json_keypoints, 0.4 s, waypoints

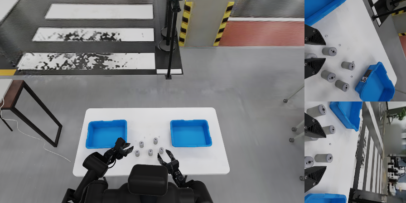R 349 -100 163, 86 40 -31, 42 -91 -2, 57. L 384 129 199, 56 -50 -66, -66 -75 1, 28. Camera -91 -1 1458, 56 -2 -83, -1 -100 1
{"right": {"points": [245.7, -148.1, 199.4, 333.1, -64.7, 163.5, 365.2, -134.6, 161.8]}, "left": {"points": [317.8, 189.8, 278.2, 368.6, 111.5, 199.0, 400.2, 147.3, 198.3]}}

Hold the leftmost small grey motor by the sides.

{"right": {"points": [252.2, -106.4, 186.4, 331.2, -19.1, 144.1, 366.6, -80.5, 142.8]}, "left": {"points": [335.3, 166.7, 276.1, 376.4, 98.0, 184.7, 403.9, 126.0, 184.4]}}
